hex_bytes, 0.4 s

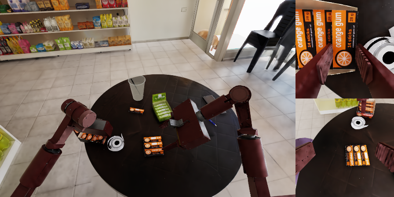R 62 487 306, -70 71 -3, -5 0 100, 92. L -240 617 398, 6 96 26, 98 -1 -18, 32. Base. Camera 658, 0 68 74, 100 1 0

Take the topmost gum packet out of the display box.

80180081680E80380403581B7D87638227F3808B59800800800
